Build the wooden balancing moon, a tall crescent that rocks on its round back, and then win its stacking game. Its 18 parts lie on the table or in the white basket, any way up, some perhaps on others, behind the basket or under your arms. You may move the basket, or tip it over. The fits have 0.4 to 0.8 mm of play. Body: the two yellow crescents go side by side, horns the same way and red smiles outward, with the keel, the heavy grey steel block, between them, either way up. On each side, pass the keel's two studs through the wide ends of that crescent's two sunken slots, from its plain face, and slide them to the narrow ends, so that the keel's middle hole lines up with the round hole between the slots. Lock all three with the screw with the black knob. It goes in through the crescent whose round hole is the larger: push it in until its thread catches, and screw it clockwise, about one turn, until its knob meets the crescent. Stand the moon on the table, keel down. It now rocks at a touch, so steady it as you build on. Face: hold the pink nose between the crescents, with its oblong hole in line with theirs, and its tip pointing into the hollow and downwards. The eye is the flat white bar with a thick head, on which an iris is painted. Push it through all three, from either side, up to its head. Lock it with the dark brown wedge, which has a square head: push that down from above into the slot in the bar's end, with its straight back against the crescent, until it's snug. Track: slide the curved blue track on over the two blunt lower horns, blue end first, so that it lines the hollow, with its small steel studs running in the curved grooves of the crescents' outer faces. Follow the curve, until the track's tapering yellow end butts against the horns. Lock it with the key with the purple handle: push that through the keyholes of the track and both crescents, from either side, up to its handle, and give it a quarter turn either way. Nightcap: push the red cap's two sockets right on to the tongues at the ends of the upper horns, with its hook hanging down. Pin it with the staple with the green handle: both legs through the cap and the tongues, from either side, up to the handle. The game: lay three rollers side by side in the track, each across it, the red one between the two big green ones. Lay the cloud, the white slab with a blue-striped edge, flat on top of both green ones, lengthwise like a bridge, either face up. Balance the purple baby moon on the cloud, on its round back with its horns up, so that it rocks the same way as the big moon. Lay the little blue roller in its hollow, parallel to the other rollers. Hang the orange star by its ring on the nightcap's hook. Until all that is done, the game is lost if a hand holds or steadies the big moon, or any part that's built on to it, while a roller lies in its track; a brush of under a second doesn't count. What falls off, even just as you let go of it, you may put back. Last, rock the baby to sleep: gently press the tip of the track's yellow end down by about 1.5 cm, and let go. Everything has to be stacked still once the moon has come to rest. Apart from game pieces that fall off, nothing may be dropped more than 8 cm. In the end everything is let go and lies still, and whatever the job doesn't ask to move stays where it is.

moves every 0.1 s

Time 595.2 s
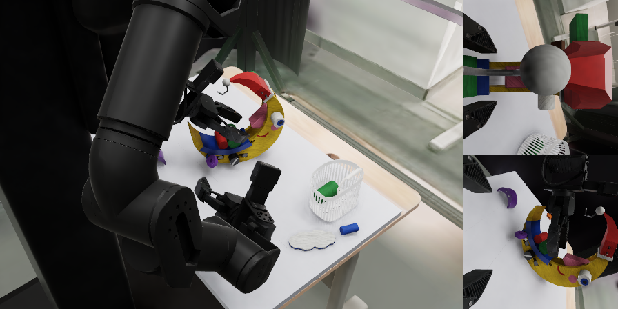C543 R498701438475537589588546506106e473611344 L510704490577561520526500403073e388624502

L483487496
L468477491
L459469487
L473481490
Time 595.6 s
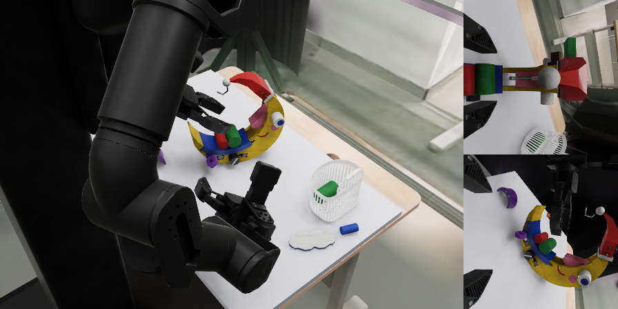C543 R498701438475537589588546506106e473611344 L498694487577561521526500403073e379618505

L491494494
hold
hold
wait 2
R508497501497497497500 L491498512499499502509
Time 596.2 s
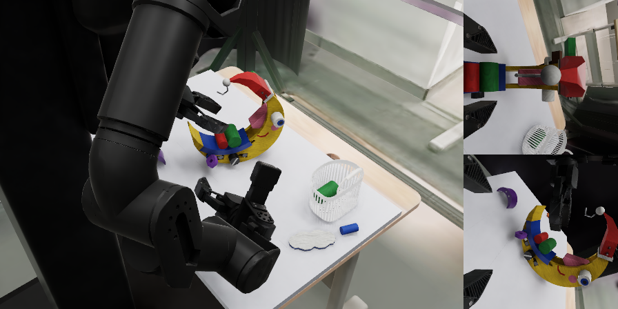C543 R499701438474538589589546506106e474610343 L496693487576561520526499403074e377616506

R517494502494494494500 L481495523498498504509
R523491502493492492500 L478494529499498505508
R522491502493492492500 L478494528499497506512
R523490503493492492500 L478493528499497506510
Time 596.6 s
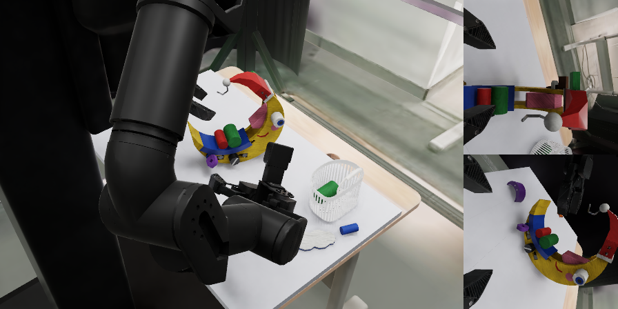C543 R506698439470550581592538511106e480608340 L487691498571567521530499405086e372608514

R523490504493493492500 L478493527499498505507
R524490504494493492500 L478494528499498505511
R523491503494492492500 L478494528498497505509e490474516
R524491503493492492500 L478493528498497505507e491473516
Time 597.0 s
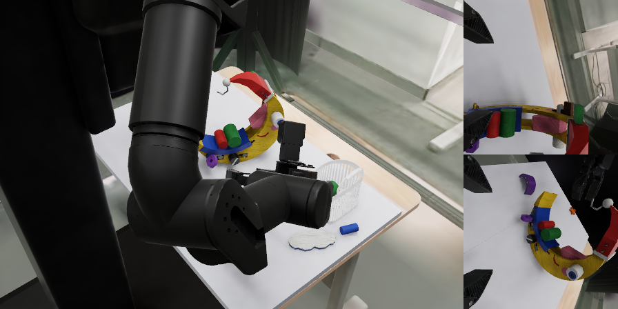C543 R514696440468559574594531516106e488607338 L479689508565572522533499406097e369599521

R523491504493493492500 L477493527499497506511
R523492505493493492500 L478493528499498505509
R523493504494492492500 L479493528498498505507
R522494505494492492500 L477494528499498506500
